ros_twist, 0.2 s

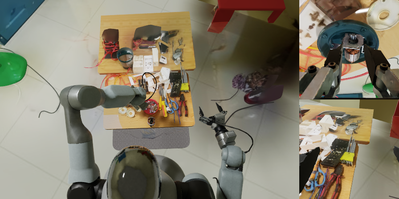R 417 -341 271, 93 24 -28, 25 -97 1, 92. L 506 139 69, 25 34 -91, -80 60 0, 27. Camera 74 -40 1285, 34 2 -94, 2 -100 -1

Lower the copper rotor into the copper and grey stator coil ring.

right_twist: {linear: {x: 0.000, y: 0.000, z: 0.000}, angular: {x: 0.00, y: 0.00, z: 0.00}}
right_gripper: {position: 0.092}
left_twist: {linear: {x: 0.002, y: 0.011, z: -0.051}, angular: {x: 0.01, y: -0.02, z: 0.00}}
left_gripper: {position: 0.020}
